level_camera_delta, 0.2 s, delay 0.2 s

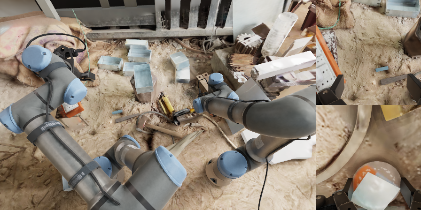R 352 980 540, 20 97 -12, -2 12 99, 69. L -370 596 503, -3 89 46, 100 0 7, 88. Camera 1004, -2 85 52, 100 3 0

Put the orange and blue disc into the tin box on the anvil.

R520494489496500494490
